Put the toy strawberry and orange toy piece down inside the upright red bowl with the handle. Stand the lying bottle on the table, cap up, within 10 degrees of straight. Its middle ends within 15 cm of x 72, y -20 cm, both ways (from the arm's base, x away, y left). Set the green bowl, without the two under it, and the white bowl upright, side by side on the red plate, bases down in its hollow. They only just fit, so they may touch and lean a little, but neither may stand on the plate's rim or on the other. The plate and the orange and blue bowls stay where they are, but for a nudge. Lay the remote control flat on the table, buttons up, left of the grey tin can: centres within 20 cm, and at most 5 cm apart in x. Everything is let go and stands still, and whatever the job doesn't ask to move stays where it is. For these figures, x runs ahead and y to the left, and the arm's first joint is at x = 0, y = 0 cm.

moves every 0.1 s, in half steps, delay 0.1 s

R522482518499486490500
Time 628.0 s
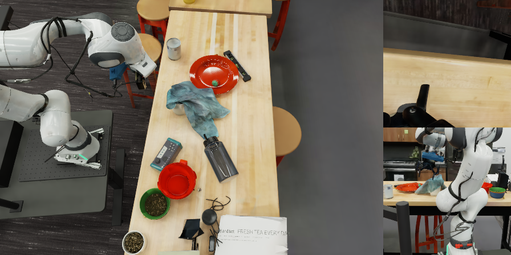C563 R447721427499597524493476597088e332647375

R543462535499472482500
R564446551498460472500
R579436560497454468500
R585436561495452466500
R587436561495452466500
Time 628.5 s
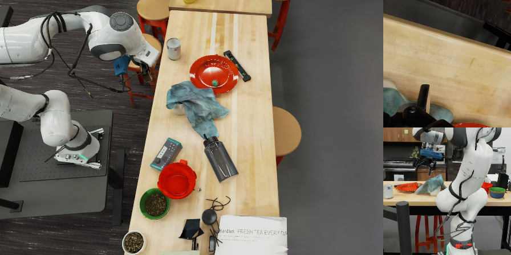C563 R453713433507596526474477594088e335646375

R589436561495450466500
R587436563495450466500
R589436563495450466500
R589436563495450466500
R589434563495450466500
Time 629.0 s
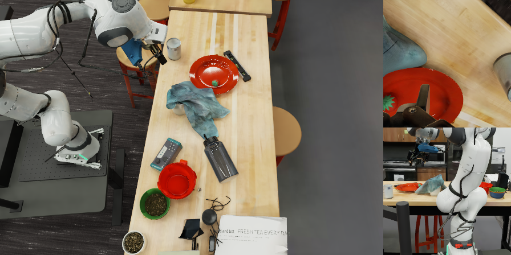C563 R467702444519594528443487581088e344644376

R589434563495450466500
R568452545496464476500
R546470526497478484500
R531486510497490492500
R520490502498494494500
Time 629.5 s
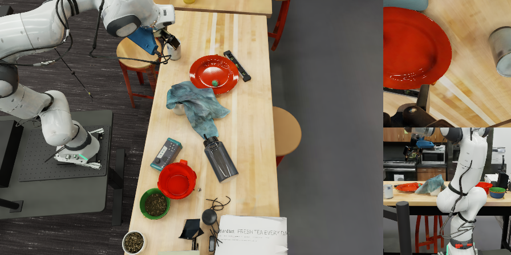C563 R477694453526591532426497567088e352643379

R516492501498496494500
R514490499498496494500
R512492501
R508496501
R504500502
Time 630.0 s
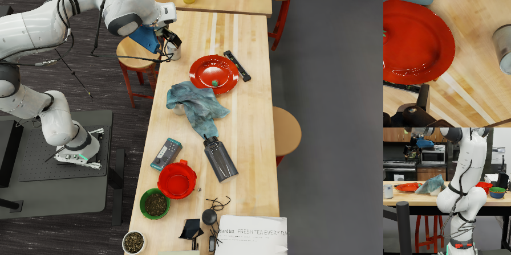C563 R479692453527591532424500565088e353643379

hold
hold
hold
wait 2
R526510494494494502500
R553522490488488505500
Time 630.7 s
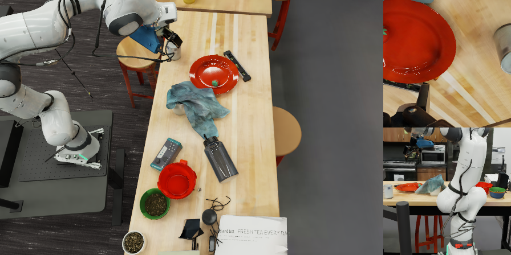C563 R480693453527591532424500565088e355643379

R577532488485484509500
R565530491487486511500
R572532492485486513500
R573532490483484513500
R579530488479480514500
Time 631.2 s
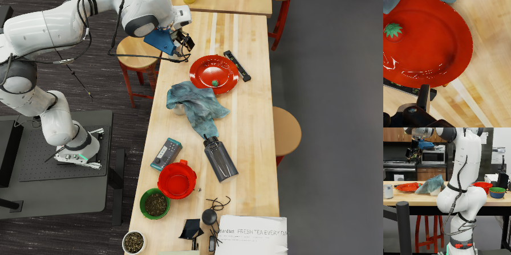C563 R491698452524593527419504559088e367643383

R561522489485486511500
R567522487485486511500
R571524484483484511500
R579526482481482514500
R565520485485486511500
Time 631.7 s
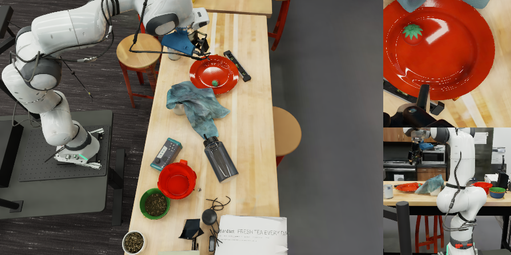C563 R504704450518597519413506549088e382647389

R569526486485486513500
R571532484485484513500
R577536484483482513500
R561528487487488511500
R557542487489490511500
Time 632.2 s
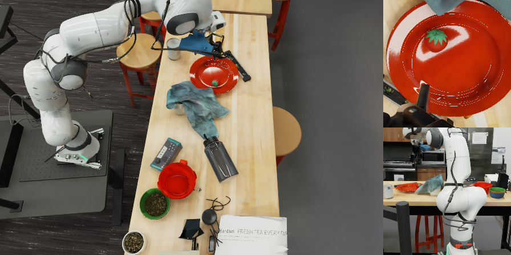C563 R517711448512599510409507540088e398655395

R551552488491490509500
R549558486491490509500
R537548487493492509500
R525544488495496508500
R513538489499498508500
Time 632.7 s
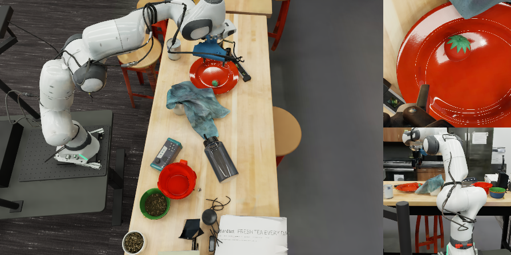C563 R527722448509600504406507534088e409664399

R505534490498498506500
R503528488
R503522490
R503520490
R505518492
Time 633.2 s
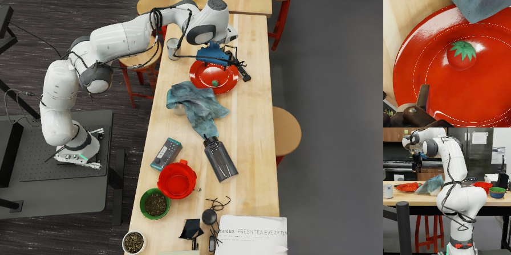C563 R528729448506600502406505532088e412667400

R505518490
R503518490
R503520490
R501514488
R499508488
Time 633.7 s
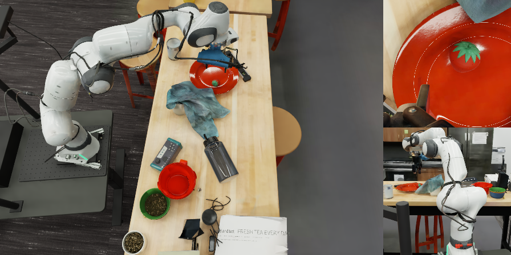C563 R529732448507600502405505532088e413668400

R497504488
R497500488
R495500490
R494498495
R492496499
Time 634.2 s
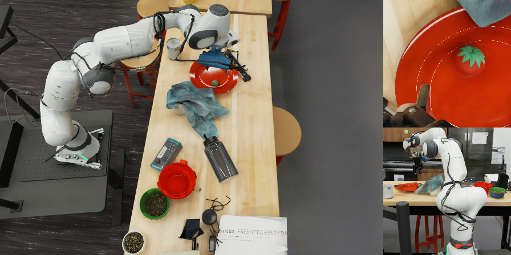C563 R530733446507600502406506533088e414668400

R490496503
R490494505
R494496504
hold
hold
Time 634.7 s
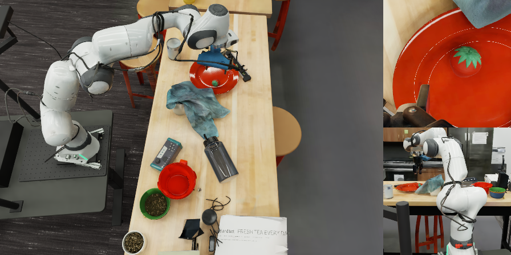C563 R529732446506600503405505532088e413667399

hold
hold
hold
hold
hold
R504530506500504502474
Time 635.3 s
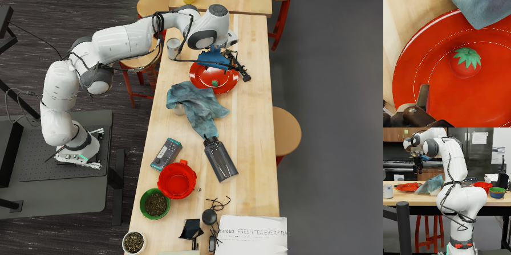C563 R529733446506600503405505532088e413667399

R509560507500506502474
R509560507500506502477
R511572507500508500488
R511570507500510500500
R508556505500510500500
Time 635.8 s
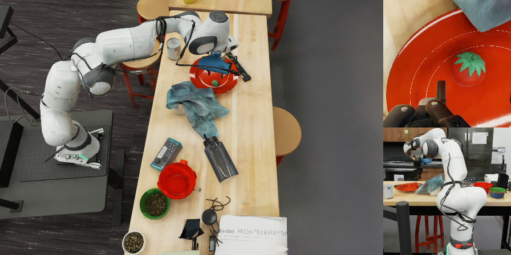C563 R530741447506600503406504533062e414668400

R506550505500508500500
R506544504500506500500
R506540504
R506530504
R506526504
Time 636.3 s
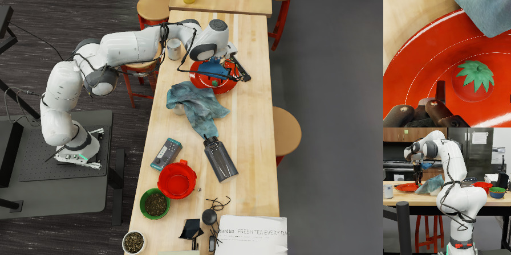C563 R530750447506600503406504535062e415670400

R506524504
R506524504
R506524502
R506526502
R506526502
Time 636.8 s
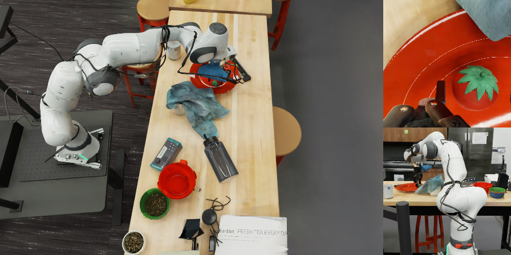C563 R530754447506600503406504535062e416671400

R506520502
R506514502
R506508502
R506506502
R506504502
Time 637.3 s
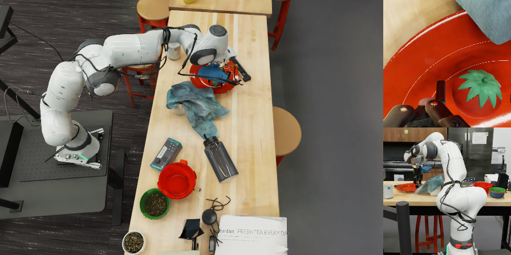C563 R531756447505600503407504535062e416671400

R506502502
R504502502
R504500502500502500460
R504498502500500500460
R504498502500500500460
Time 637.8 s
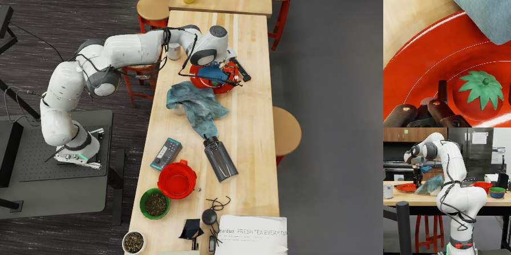C563 R531757448505600503407504537054e417672401

R504498502500500500460
R502500500500500500460
R500500500500500500461
R498500498498500500461
R498500498498500500461
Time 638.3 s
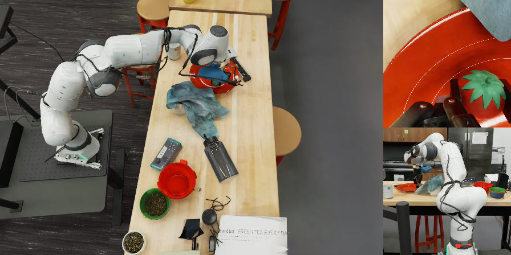C563 R532757448506600503407504537039e417672401

hold
hold
hold
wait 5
R494452498
R492406497
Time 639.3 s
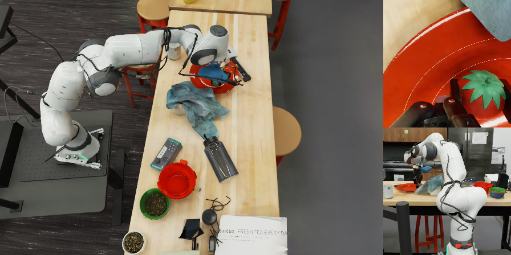C563 R532756448506600503407505537039e417672401

R487364491
R483338485
R473334468500504502490
R466344455500508502490
R458366427500512502490
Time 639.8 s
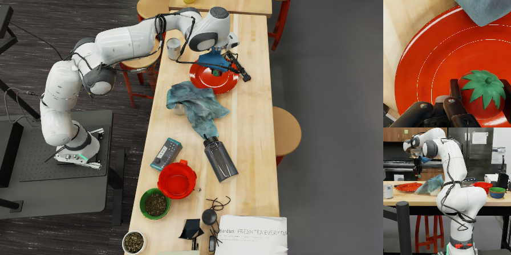C563 R530733446506600502408505538039e414668399

R450384408502516504490
R448414400502518506490
R444440400502518506490
R440460406502518506490
R447480436502512506490
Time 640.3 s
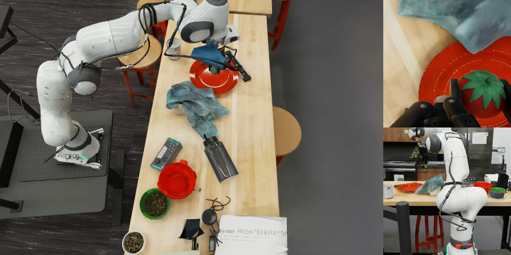C563 R525713430507600501412505547039e407660394

R445482436502512506490
R442482432502514504490
R439478421504516504490
R447482436504512504490
R444480432504514504490
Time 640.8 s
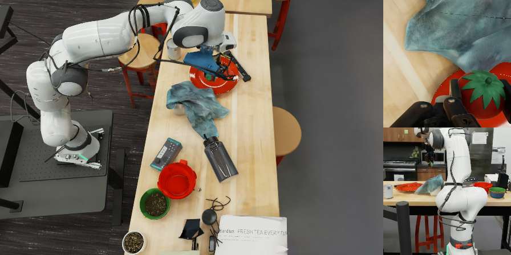C563 R519708418505600500417504555039e400655389

R440480431504514504490
R438480423502516504490
R445486438504512504490
R443484436504512504490
R442486432504514504490
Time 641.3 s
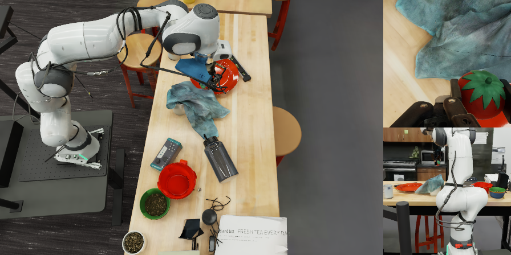C563 R514704404504600500422503562039e393650385

R438484423502516504490
R447488440502512502490
R445486438502512502490
R443488434502512502490
R440486425502514504490
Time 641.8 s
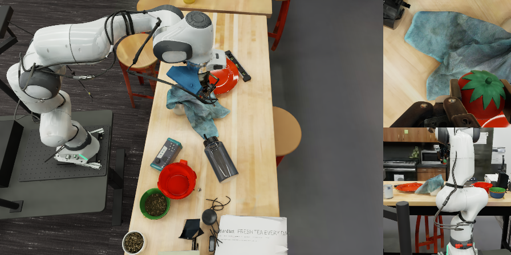C563 R507701392503600500428503569039e386648382

R447490440502512502490
R447490436502512502490
R445490434502514502490
R440490425502516504490
R449492440502512502490
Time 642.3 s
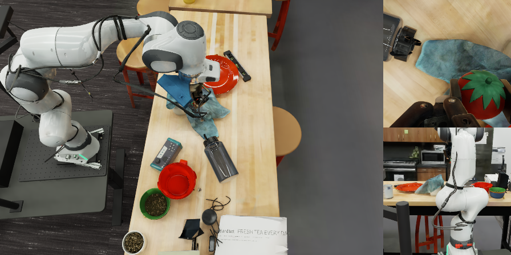C563 R501698378502600500434501575039e380646379

R449492438500512502490
R447494434500512502490
R442494424500514502490
R449496440500512502490
R447494436498512502490
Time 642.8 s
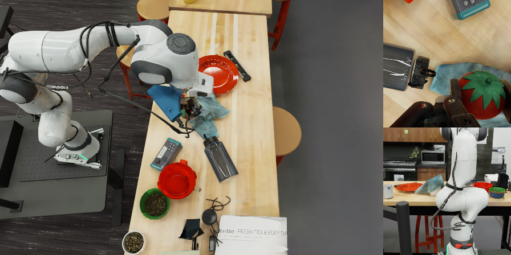C563 R495696365501600501442500581039e375644376

R446494432498512502490
R444494426498512502490
R451496438498510502490
R453496444498508502490
R458498453496506502490
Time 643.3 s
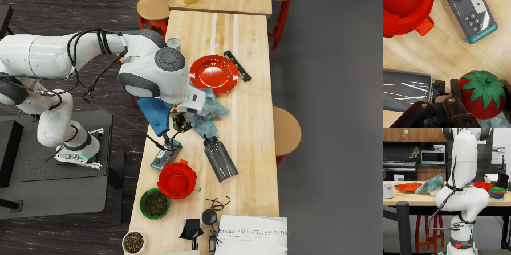C563 R488695353501600502450499586039e371644374

R460498457496506502490
R463500463
R465500467496504502490
R470500472
R472500476
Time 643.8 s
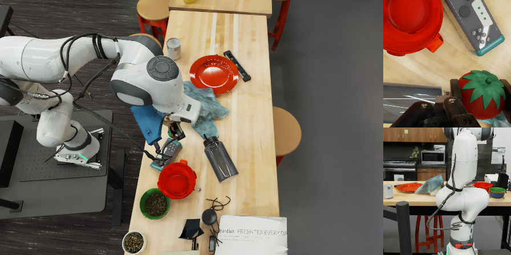C563 R485694346500600502454499589039e369643374

R472500478498500502490
R472500478
R472500478498500502490
R475500484
R477500490
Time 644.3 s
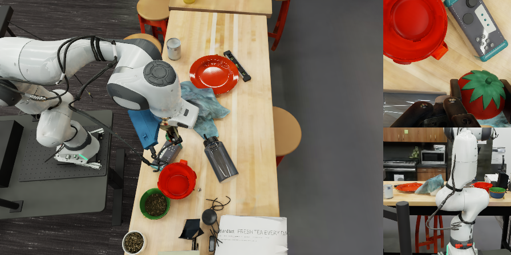C563 R483694342500600502457498590039e369643373

R479500494
R482502495
R484502497
R488500499
R494500500
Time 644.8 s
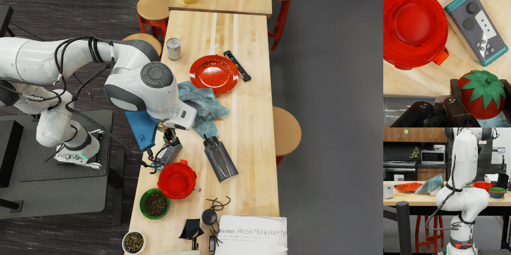C563 R481694341499600501457498590039e367643373

hold
hold
R504502500
R504502498
R504500498
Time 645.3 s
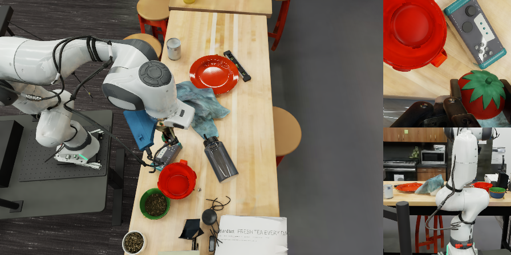C563 R480694341499600501455499589039e367643373

R504500498
R504500498
R506500500
R506500500
R507524481
R509548465
R510568451
R511580443
R511586439
R511582443
R511580443
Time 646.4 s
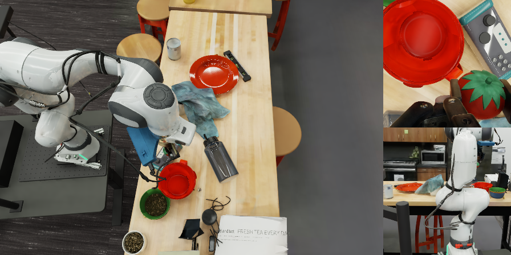C563 R480706332498600501455498589039e369643372

R512578445
R512576447
R512580449
R514584453
R515582459
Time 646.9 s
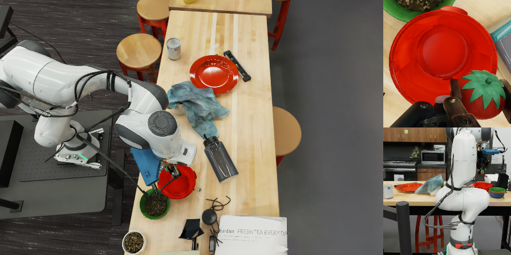C563 R481720322497600500455499589039e373644371

R514588469
R514592477504502494490
R513590483504502494490
R511588491504502494490
R510578497504502494490
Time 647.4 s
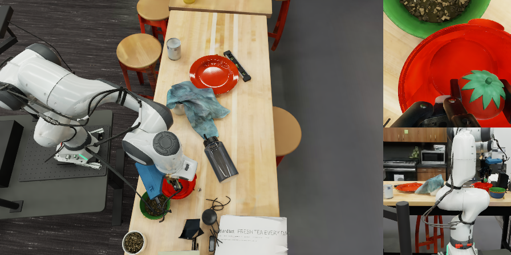C563 R481737316497600499455500589039e378645370

R510568499504502494490
R508554501504504494490
R508540501504504494490
R508532501504504494490
R510526501504504494490
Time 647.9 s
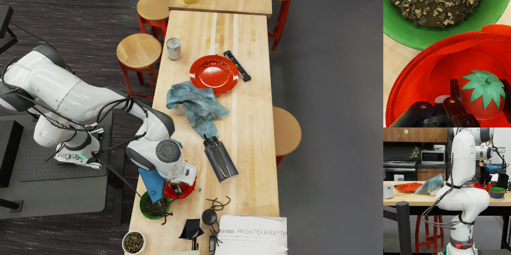C563 R482748315497600499454500589039e381646369

R510524499504502494490
R510522499504502494490
R508522499504502496490
R508522499504504496490
R510522499504504494490
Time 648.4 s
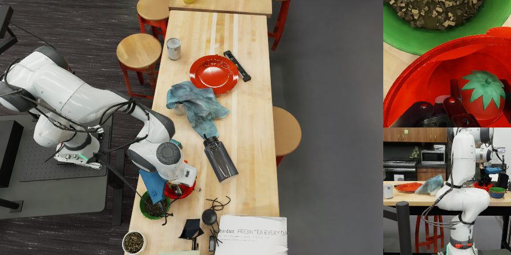C563 R481752315497600499454500589039e383647369

R510516499504504494490
R510510499504504494490
R508504501504504494490
R508502501504502494490
R508502501504502494490
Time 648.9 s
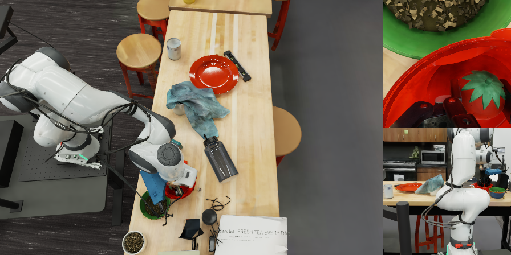C563 R482754315497600499455500589039e384647369

R506502500
hold
hold
R502500504
R502500504
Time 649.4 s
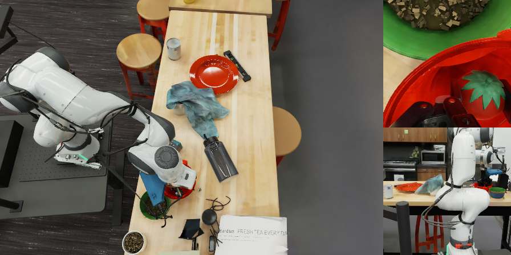C563 R482755315500600501456499590039e383647368

R502500504
hold
hold
hold
hold
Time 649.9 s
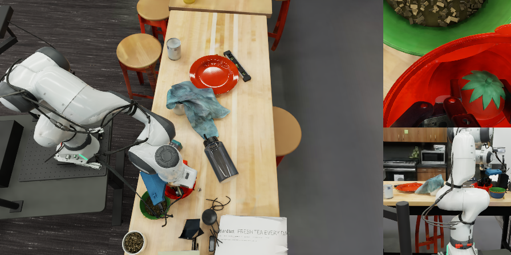C563 R483755316500600501455499589039e383647369

hold
R500500500500502500514
R500500500500502500511
R500500500500502500511
R500500500500502500505
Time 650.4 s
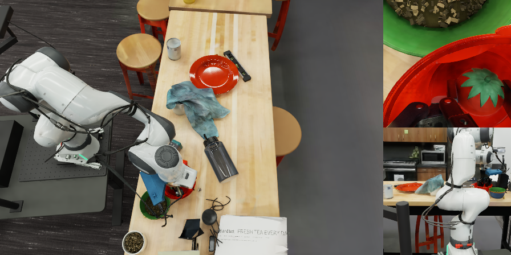C563 R483755315500600501455499589047e383647369

hold
hold
hold
hold
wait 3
R500456500
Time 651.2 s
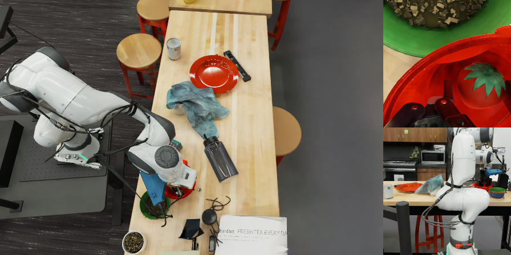C563 R483755315500600501456499590050e383647369

R500412500
R498370502
R492344503
R480346522500486504538
R471360538502476502538
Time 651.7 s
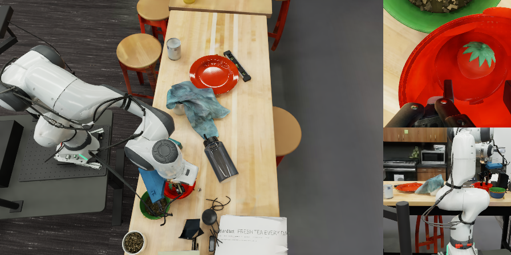C563 R485740316503600501456500590051e379646369

R461406561502462502535
R454444576504454500525
R449476584504448500516
R443498589504444500506
R443504587504446498500
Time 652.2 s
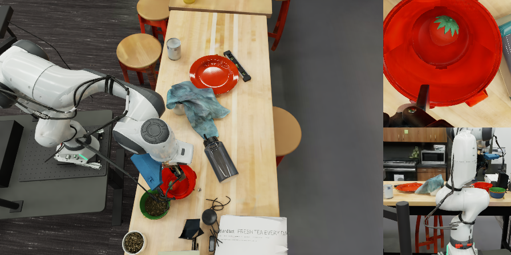C563 R482725327505600505439499579088e368644371

R448504576504452498500
R455500564504458496500
R467496543502470496500
R473496534502474494500
R478496530502476494500
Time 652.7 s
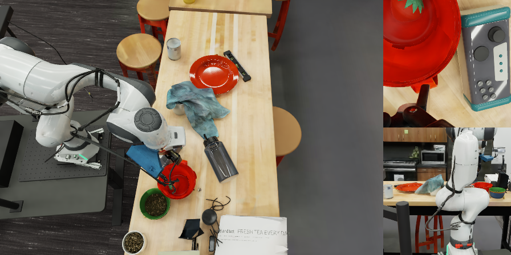C563 R476727339504599510422497563087e360643372

R480496530502478494500
R484496529502480496500
R486494527502482496500
R488494525502482496500
R488494525502482494500
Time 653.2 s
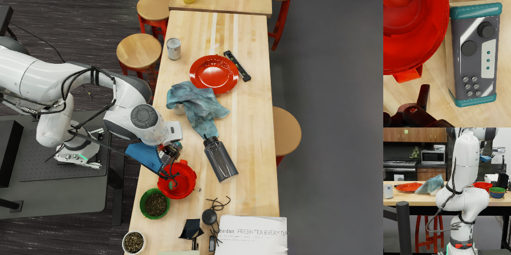C563 R473727343505599511417498555087e356643372

R488494523502484494500
R489494519502486496500
R491494513500490496500
R493492509500492496500
R495492506500492496500
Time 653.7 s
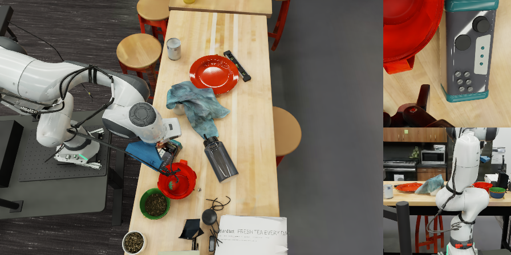C563 R472728346505599512414498551087e355643372

R495492506500492496500
R495492506500492498500
R494494504
R496496502
R496498500
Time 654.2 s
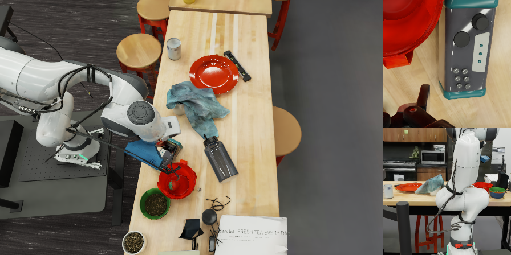C563 R472727347506599513413499548087e354643372

R498500498
R498500496
R498502496
hold
hold
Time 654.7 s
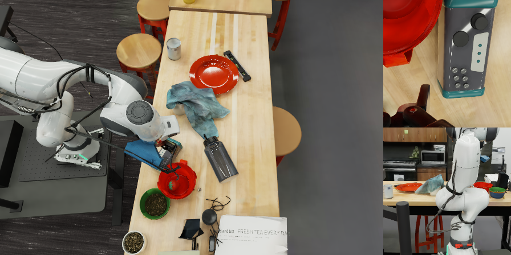C563 R472726347506599513412499548087e353643372

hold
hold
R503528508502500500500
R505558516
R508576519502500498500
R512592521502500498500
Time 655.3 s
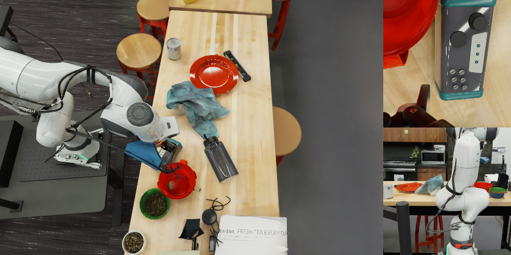C563 R471730348506599514412499548087e353643372

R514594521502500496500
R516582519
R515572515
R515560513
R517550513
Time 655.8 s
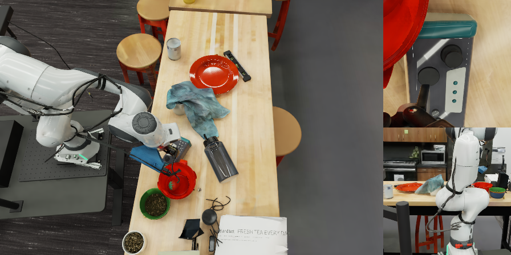C563 R472746351507599515413499548087e357643372

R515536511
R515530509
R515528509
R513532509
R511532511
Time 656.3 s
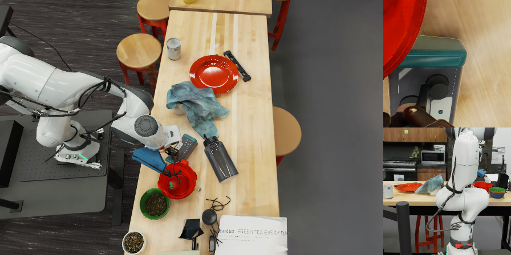C563 R473751352507599515413499549087e360643372

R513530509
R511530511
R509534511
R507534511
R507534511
